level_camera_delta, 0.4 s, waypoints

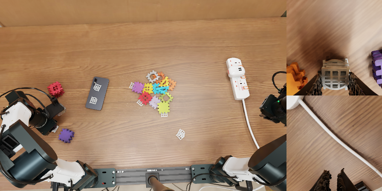R 451 764 186, -1 100 -1, 77 0 -64, 6. L -403 872 171, 1 100 0, 77 -1 -64, 27. Camera 908, -1 94 33, 100 1 0

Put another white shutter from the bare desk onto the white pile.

R500500500500500500499 L498497497500500501495
